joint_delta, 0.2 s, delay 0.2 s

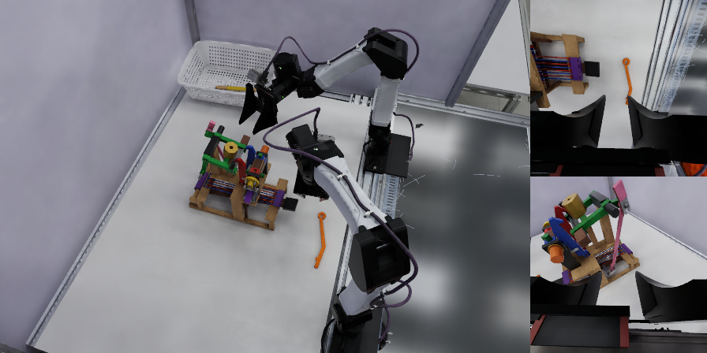R joints 3 93 49 30 -55 -4, 406 -145 184, 52 85 -13, 84 -53 -12, 60. L joints -52 88 81 -65 17 33, 166 39 171, -5 -42 -90, -100 -3 7, 39. Camera 126 621 1074, 16 -55 -82, -96 -28 -1

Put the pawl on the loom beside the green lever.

R500500500500500500499 L438465384588410380501
